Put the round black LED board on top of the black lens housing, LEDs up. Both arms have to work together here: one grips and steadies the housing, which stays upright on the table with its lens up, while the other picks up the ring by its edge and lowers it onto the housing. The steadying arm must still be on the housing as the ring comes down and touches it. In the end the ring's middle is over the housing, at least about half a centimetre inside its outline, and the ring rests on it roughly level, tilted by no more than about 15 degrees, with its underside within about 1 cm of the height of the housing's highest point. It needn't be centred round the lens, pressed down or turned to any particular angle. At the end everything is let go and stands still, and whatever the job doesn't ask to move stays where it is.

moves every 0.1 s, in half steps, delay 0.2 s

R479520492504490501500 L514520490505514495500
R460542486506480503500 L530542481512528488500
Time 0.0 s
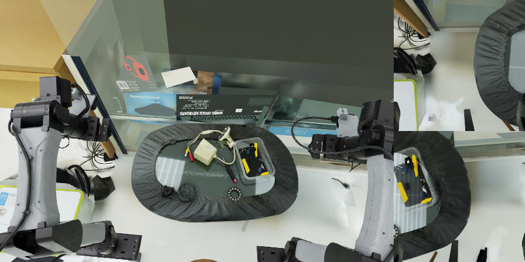C556 R599650334504589545599501489098 L423650348503590544600500494098

R441556479509470504500 L546556472517542483500
R432546481516466503500 L551546477526548480500
R431542489522464504494 L553536488532552480494
R432542493521462506494 L556538492533554478494
R434546494521462506494 L556540492533554478494
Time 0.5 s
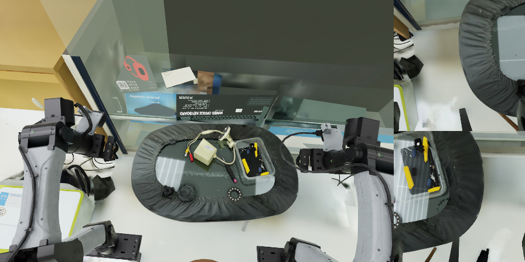C556 R591661329497589545600503502097 L428662341517588544597492478097

R432546495519462506500 L559540491535556478500
R430546495519462506495 L561538489535556478495
R430544495521464506500 L561538487535556476500
R432546495521464508495 L559536487535556476495
R432546495519464508500 L560538485535556476500
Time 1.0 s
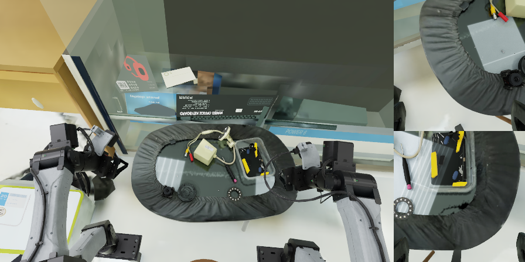C556 R579674324484586549597505525088 L437675335542579545585484450088

R431544497519464508495 L560536483535556476500
R431544497519464508500 L560536483537554474500
R431546497521464508495 L558538482535554474494
R431546497521464508500 L557540480536554472494
R431546499521464510500 L556540482536552472495
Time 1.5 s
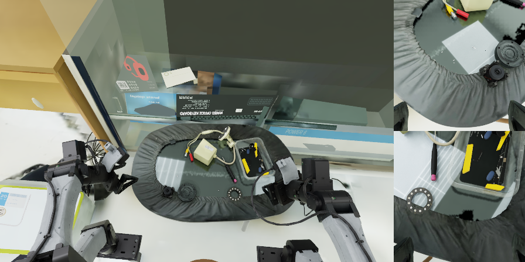C556 R566688321470582549589505546080 L447687329564567537563481425083

R430544503521466510500 L559540481536552472500
R449522509519476510500 L545516488531538477500
R453516512519478510500 L542512492531536477500
R457512514519478510500 L540510493528532479500
R454524508515476507500 L541520487523532478500
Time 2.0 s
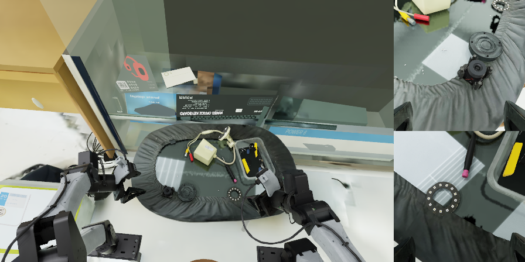C556 R555700318458578547578504563078 L454699325580555524538485409077

R464514505511482506500 L531508487518524481500
R468508508511484506500 L526502493517518483500
R473506511511486506500 L525500495515516483500
R472508509511484506500 L528504491510516481500
R475510505509486506500 L524504492507514483500
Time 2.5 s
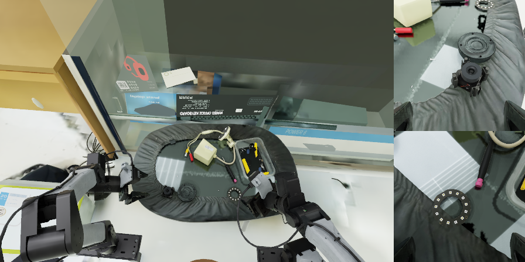C556 R550705319453575546572502570078 L459704324586548516522493403077

R477506506509486506500 L522500492507514483500
R477504506507488507500 L520498492507512483500
R477504506507488507500 L520498492505512483500
R477506502507488505500 L520496494505510485500
R482502501505488505500 L518492493505508485500
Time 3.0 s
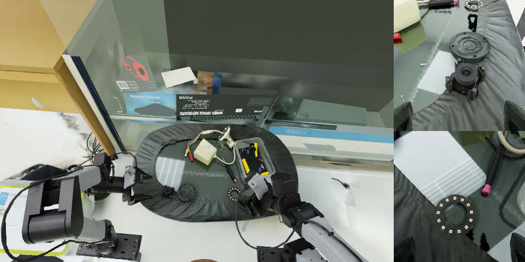C556 R548709320449573546568501573078 L461708324589545510514496401077

R486498501505490505500 L513488494505504487500
R488494500503492505500 L511486494501502486500
R490494500503494505500 L509486494498502487500
R490496498501496504500 L510486492496502487500
R492496499 L510486492496502487500
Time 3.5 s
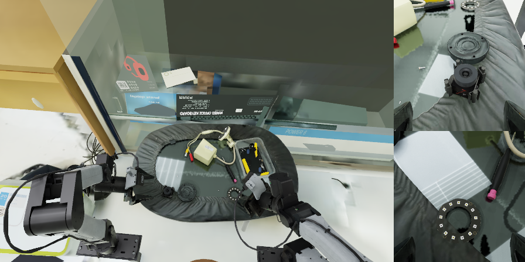C556 R546710320447572545565500576078 L462709324590543509510499401077

R494498497 L510486492496500489500
R494500497 L507490493495500493500
L503494493
L501496494
hold
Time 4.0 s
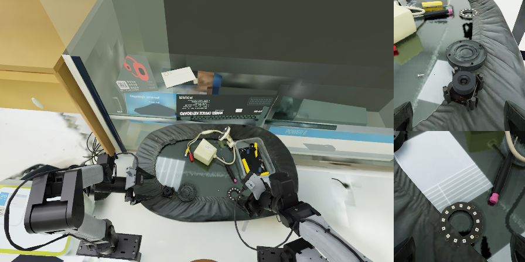C556 R545709320445571545564501577078 L464707323592539508509499400077

hold
hold
hold
R491528506 L520508500
R481554513 L543514500
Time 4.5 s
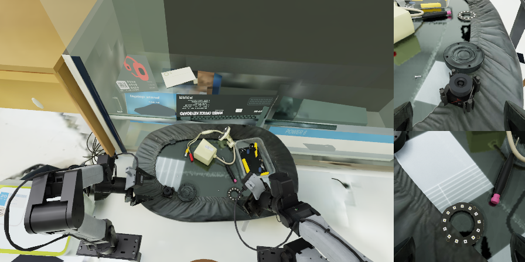C556 R545709320445571545564501577078 L464707323592538507509497400077

R476568520500502502500 L554516506
R483550527504504503500 L548534525506494501500
R487518538513506505500 L541554540508490501500
R488492541519506506500 L527550542510490502500
R495498528512506502500 L515544548513490505500
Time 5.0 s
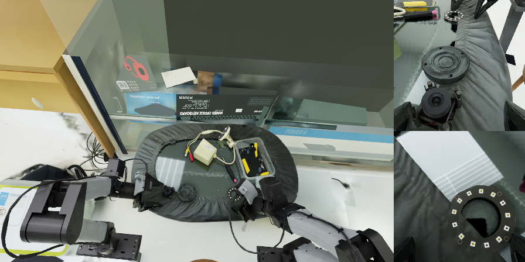C556 R542722318445574538562506579078 L472711317593538502505492400077

R498500520508506501500 L504552542510486512500
R501502516506506499500 L500554531505486515500
R504504513504506499500 L496558524499486518500
R504504511504506499500 L490558519492484523500
R506506509502506498500 L487558514487484524500
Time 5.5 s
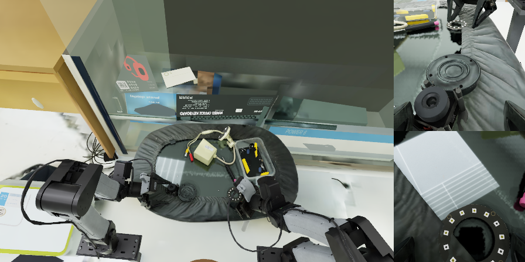C556 R540723321443571542562503579078 L477714321596528502502502400077

R507506507500506498500 L486556510485482526500
R507506505501506496500 L486556508483482525500
R507506505499506496500 L487556506483482525500
R507506503499506496500 L487556506483482525500
R507504503498506498495 L485556505483484527495
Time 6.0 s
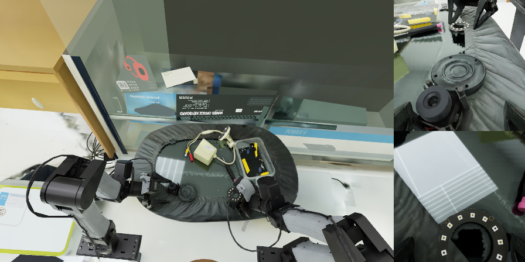C556 R539723322442570543562502579078 L478714322596526503502505400077

R507504503498506498495 L485556505483484527495
R506504501498504498492 L485556505481484527492
R504504501498502498492 L485556503481484527492
R504504499498500498492 L486556501481484527492
R503504496498500500492 L486556499479484525492
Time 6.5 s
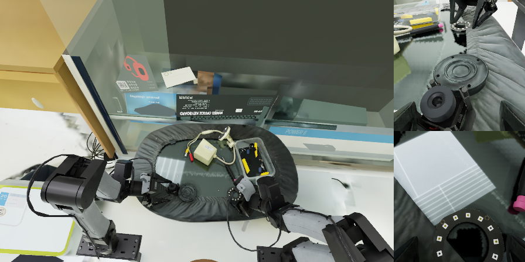C556 R540723323444570545564501577069 L478714323596527504502506400068

R501504496498500500492 L484556497479484525492
R501504496498498500492 L484556497479484525492
R501504496498498500492 L485556495477484524492
R501504496498498500492 L485556495477484524492
R499504494498498500492 L485556495477486524492
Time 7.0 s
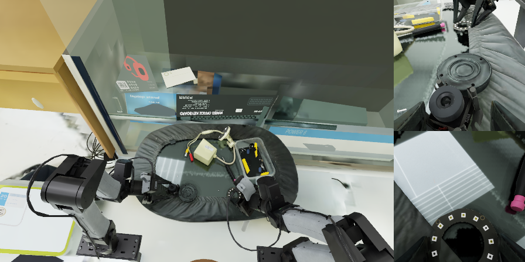C556 R540723323445570545564501577055 L478714323596527505503507400054

R499504494496498499495 L485556493477486524492
R499502494496498499495 L485556493475486524492
R499502496498498500506 L485558491475486524492
R499502494 L485558493477484526492
R499502496 L485558493477484526492
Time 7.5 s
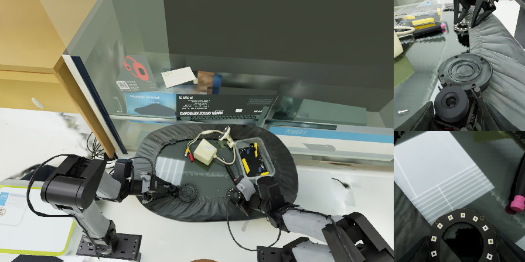C556 R540723323445570545564501577054 L478714324596527505503508400040

R501502496 L485560495477484526492
R501502496 L484560497477484526492
R501502496 L484560497476484528492
L484562499478482528492
L484562501478482528492
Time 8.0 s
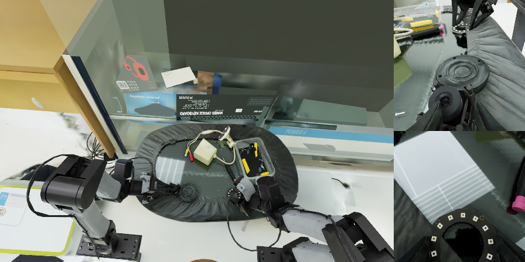C556 R540723323444570545563501577054 L478713323597525503502507400027

L483562503480482529492
L481562503480482529492
L481562503482482529492
L481562503482482529494
L481562503482482529495
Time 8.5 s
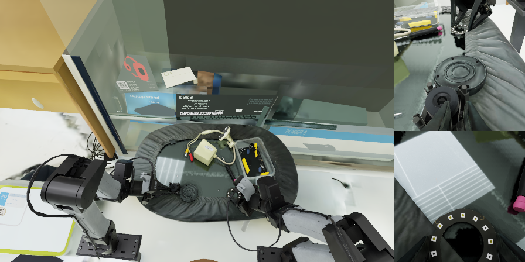C556 R540723323444570545563501578054 L478713322597525503501505400013

L481562503482482529495
L481562503480482529495
L482562501480482529500
L482562501480482529500
L482562501480482529500
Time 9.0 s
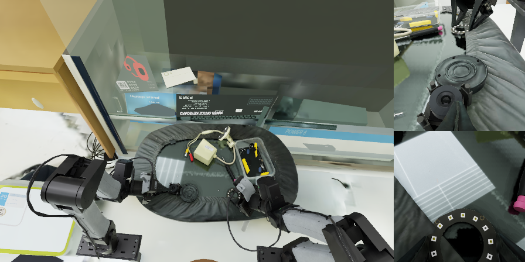C556 R540723323444570544563501578054 L478713322597525503501505400000

R497484504 L482564501480482529506
R495468505 L482564501482482529500
R495466507 L482566501482482529500
R493458515 L482566501482482529500
R489450524509502504500 L481564503482482529500
R486444530513502505500 L481564503482482529500
R485442534515502505500 L482564501482482529500
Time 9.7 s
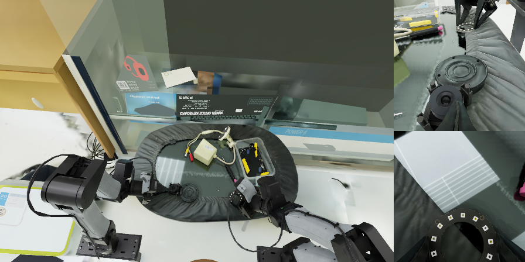C556 R541722319446575539563505577054 L478713322597525503501505400000

R485444534515502505500 L482564501482482529500
R485446536517502505500 L481564503482482529500
R485444536519502506500 L482564501482482529500
R487444538519502506500 L482564501482482529500
R487448538519502506500 L481564503482482529500
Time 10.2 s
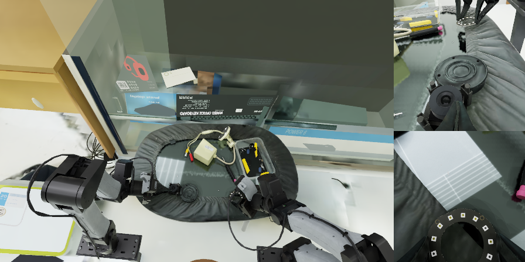C556 R541719319446576537563507577054 L478713322597525503501505400000

R486452540521502506500 L481564503482482529500
R487458538521502506500 L482564501482482529500
R486458540521502506500 L481564503482482529500
R486456540521502508500 L482564501482482529500
R486456542523502508500 L482564501482482529500
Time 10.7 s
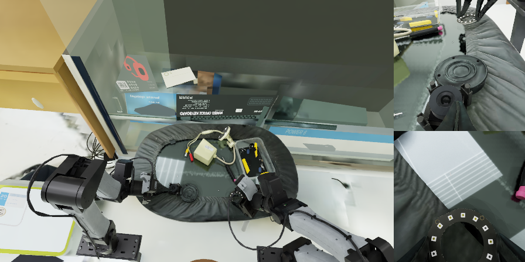C556 R541717318447576536563507577054 L478713322597525503501505400000

R486458540521502506500 L481564503482482529500
R490468533517502505500 L481564503482482529500
R494478523513502505500 L481564503482482529500
R498490512507502503500 L482564501482482529500
R499496506 L482564501482482529500
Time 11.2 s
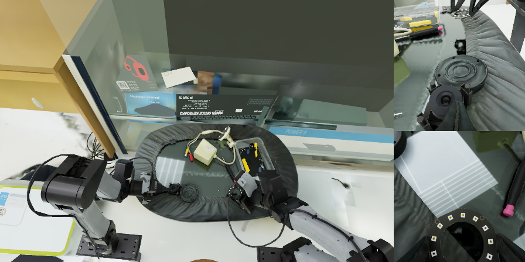C556 R540713323445572542563503577054 L478713322597525503501505400000

L482564501482482529500
R502504498 L482564501482482529500
R503506496 L481564503482482529500
R503506494 L481564503482482529500
R503506496 L481564503482482529500
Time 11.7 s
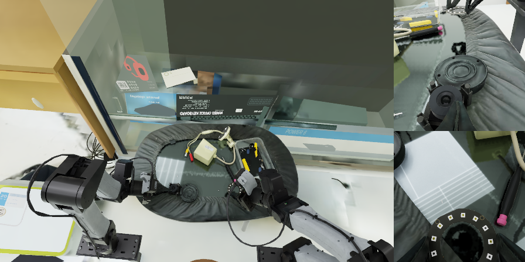C556 R539711324444570545564502577054 L478713322597525503501505400000

R501506496 L482564501482482529500
R501506494 L482564501482482529500
R501506496 L481564503482482529500
R503506496 L481564503482482529500
R503506496 L481564503482482529500
R501506496 L482564501482482529500
R501506496 L481564503482482529500
R501504496 L481564503482482529500
R500504498 L481564503482482529500
L482564501482482529500
L482564501482482529500
L489534502482482529500
L498502502482482529500
L506470501483484527500
L513442507488486520500
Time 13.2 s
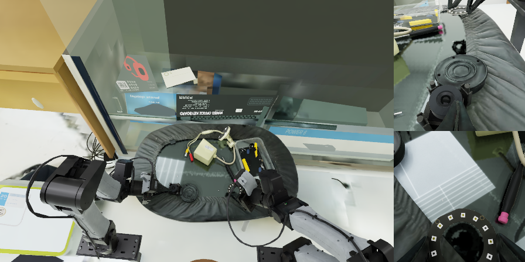C556 R539712324444570544564502577054 L478713322596528503503503400000

L497446516489496514540
L478456528490504512540
L466488528490508510540
L468508510493510507537
L477518494495514505528
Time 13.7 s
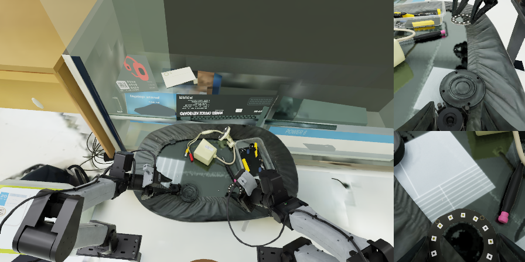C556 R539712324445570544564502577054 L479702324593536504504499400044

L481512494502512502510
L484504509508512500500
L483502515511510498500
L485504515509510498500
L490500512511506498500
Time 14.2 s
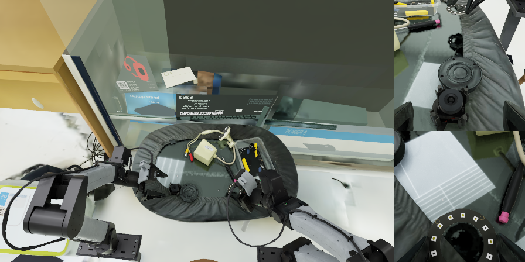C556 R539712324444570544564502577054 L474704324592539496498493400076

L494498509508504500500
L496496509508502500500
L496496511508500500500
L497496516508500500500
L497496516508500500500
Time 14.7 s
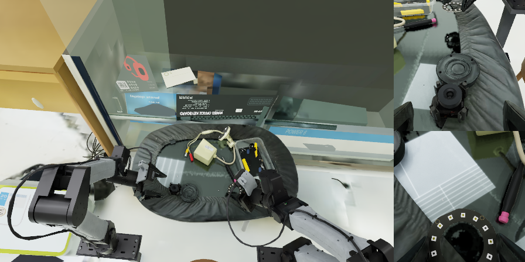C556 R539712324444570544564502577054 L473705324592539493495494400076

L497496516506500499500
L498498510
L499502504
hold
hold
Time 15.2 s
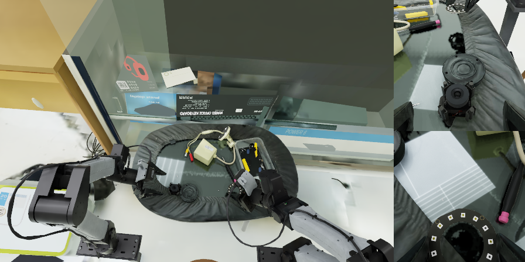C556 R539712324444570544564502577054 L473704326592539494495498400076

hold
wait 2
L508518500500502500510
L516536501500504500510
L522548500500504500506
L527552495
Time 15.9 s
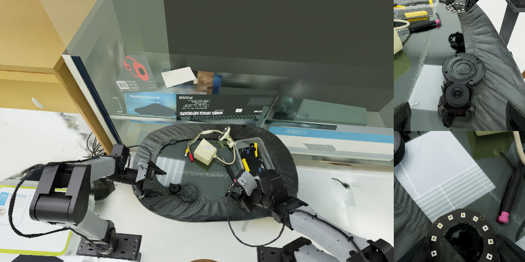C556 R539712324444570544564502577054 L473706326592538494495497400083

L529548497
L528542501
L519528506
L517524507
L517524507
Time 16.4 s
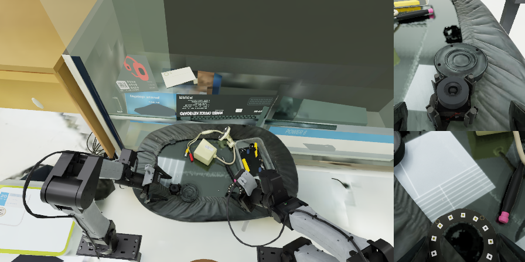C556 R539712324444570544564502577054 L477715325592538491492495400086

L516524501
L515524497
L514520501
L514520499
L513522498
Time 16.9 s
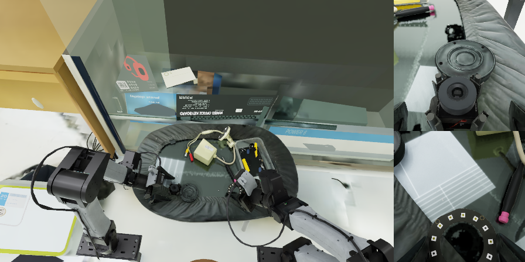C556 R539712324444570544564502577054 L480718326593537492493496400086

L513522498
L510518500503498505500
L508516500503496505500
L504514501503496507500
L502514500501496506500
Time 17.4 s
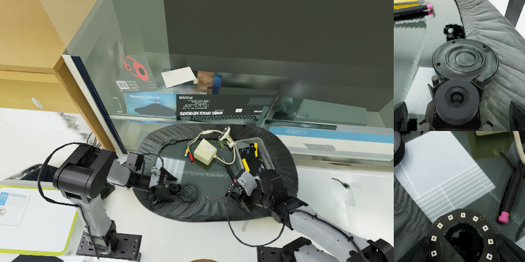C556 R539712324444570544564502577054 L482720325593536491492496400086

L500514500501498506500
L500514498503498507500
L500512498503498507500
L500510498503498507500
L500508500
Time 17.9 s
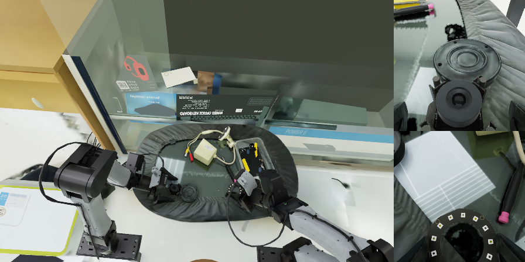C556 R539712324444570544564502577054 L483720326593536492493496400086

L500504502
hold
hold
hold
hold
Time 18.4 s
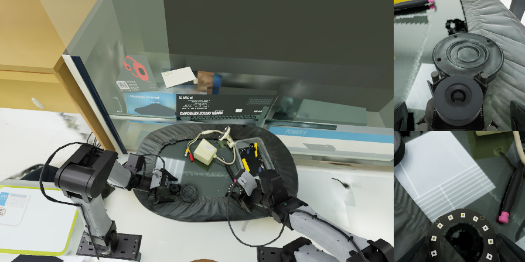C556 R539712324444570544564502577054 L483722326592539493494497400086

hold
L500498500500500500495
L500498500500500500495
L500498500500500500492
L500498500500500500492
L500498500500500500492
L500498500500500500492
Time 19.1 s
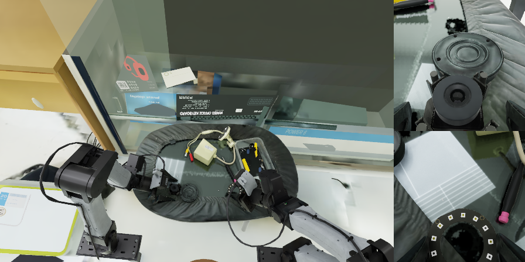C556 R539712324444570544564502577054 L483722326592539493494497400077

L500498500500500500492
L500498500500500500492
L500498500500500500492
L500500498498500500492
L500500498498500500492
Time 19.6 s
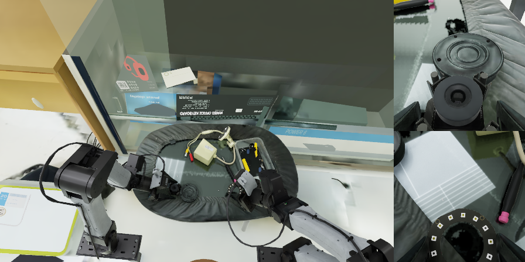C556 R539712324444570544564502577054 L483722326592539493494497400062

L500500498498500500492
L500500498498500500492
L498500500500500500492
L498500500500500500495
L498500500500500500495
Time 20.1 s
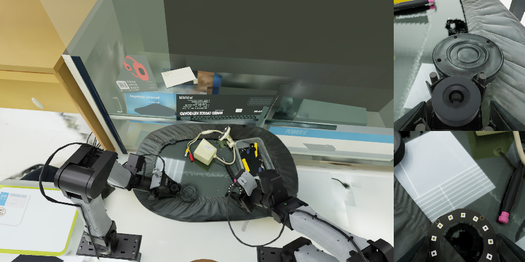C556 R539712324444570544564502577054 L483722326592539493494497400052

L500500500500500500506
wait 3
R471490501500490498500 L496500497
R443482499500480498500 L493500497
R422472504502476500500 L491498494500498500500
R415466510504474503500 L489498492
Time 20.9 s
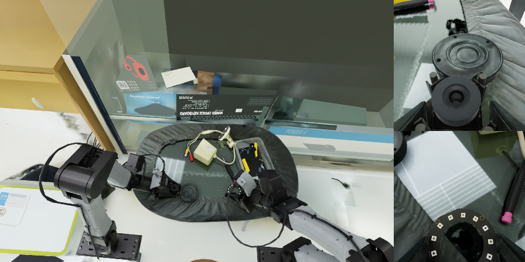C556 R537713323444571542562502579054 L483722325592539493494497400052

R415472510504476503500 L487498495500496498500
R415476510504476501500 L488498500
R410476512504474503500 L488500500502496498500
R406476513506474503500 L488498498
R408476511506472503500 L488498498502496498500
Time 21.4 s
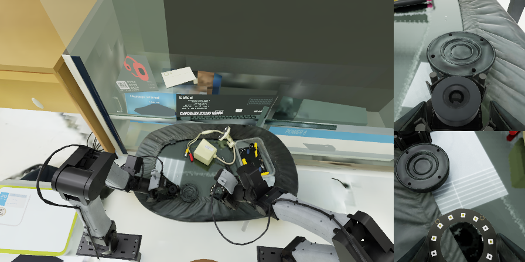C556 R521710322438572530546503589054 L481722324592539494495495400052

R405480507505470505500 L488500498502494498500
R406482505503470505500 L488500498504494499500
R406484503503468505500 L488500500504494499500
R405486498503468505500 L487500504504494499500
R407490497502466502500 L487500506
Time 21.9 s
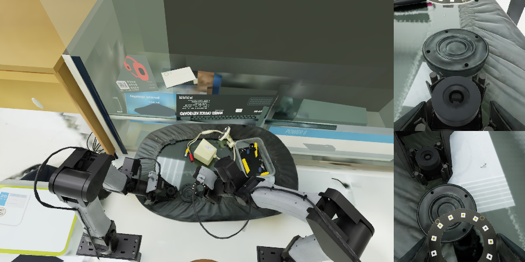C556 R503709324434572520531501595054 L479722322592539496497495400052

R416494494500468502500 L487500504
R440496493498474500500 L491500502
R455502490496478499500 L494500501
R460504486496480499500 L496500501
R459506488496480499500 L495500503
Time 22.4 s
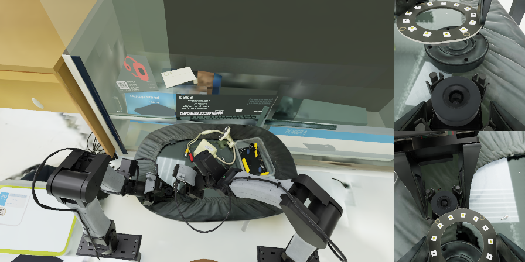C556 R487708326430570512516499599054 L478722322592539498499496400052

R463506489496482499500 L495500503
R469502490496484499500 L495500503
R473502491498486500500 L498502502
R478502490496486499500
R478502490496486499500
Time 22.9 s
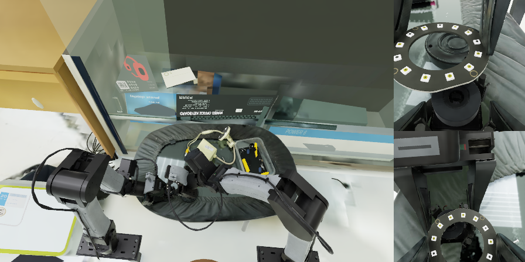C556 R480710325430571505507499600054 L477722322592539498500497400052

R478502490496488501500
R479500490496488501500
R486500489496490501500
R489498492496492501500
R493498493496492499500
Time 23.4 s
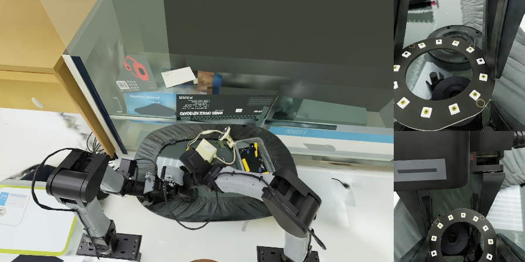C556 R476711325430571502503499600054 L477722322592538499500497400052

R493496493496492499500
R493498493496494499500
R496498491496494501500
R498500491496494499500
R497500493
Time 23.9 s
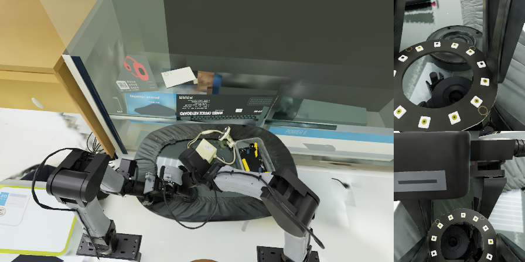C556 R476710325429571501501500600054 L477722322592538499500498400052

hold
hold
hold
hold
hold
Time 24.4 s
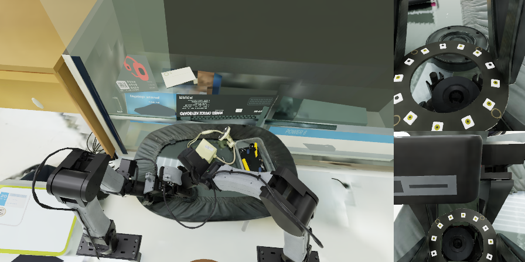C556 R475710324430571498499501600054 L477722322592538499500498400052

hold
R500508498
R501514496
R503520494
R503522494
R505526497
R505526497
R504524499
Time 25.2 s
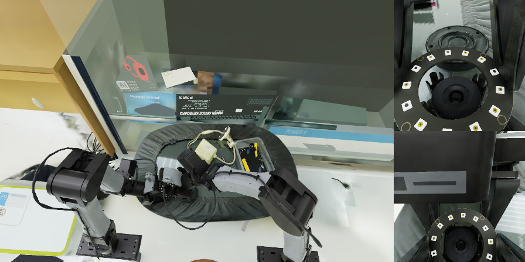C556 R475712323430571498498501600054 L477722322592538499500498400052

R504522499
R504516499
R504514499
R506512499
R506512499
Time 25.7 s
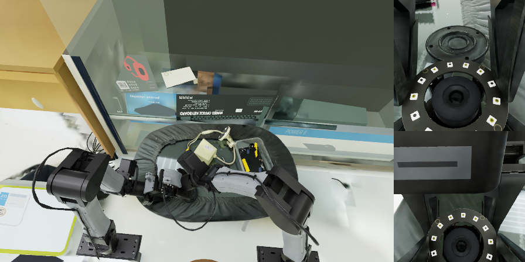C556 R475714323430571498498501600054 L477722322592538499500498400052

R506512499
R506512499
R506510499
R504506501
R504506501
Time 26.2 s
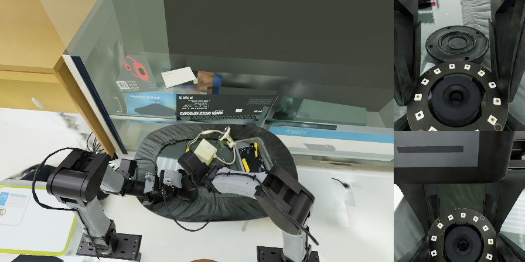C556 R475715323429571498498501600054 L477722322592538499500498400052

R504506501
R504506499
R504504499
R504504499
R504504499
R504504499
R504504499
R504504499
R504504499
R504504499
R504504501
R504504499
R504504499
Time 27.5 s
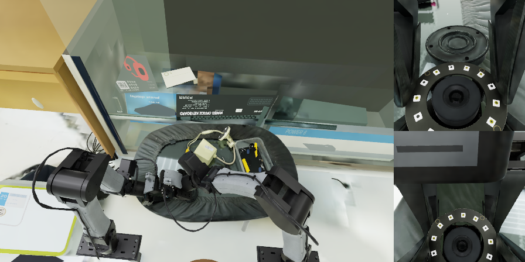C556 R475715323429570498498501600054 L477722322592538499500497400052

R504504499
R504504501
R504504499
R504504499500502500522
R502504498500500500522
R498496500500500502513
R484478509505498507500
R482476511506498509500
R482476511506498509500
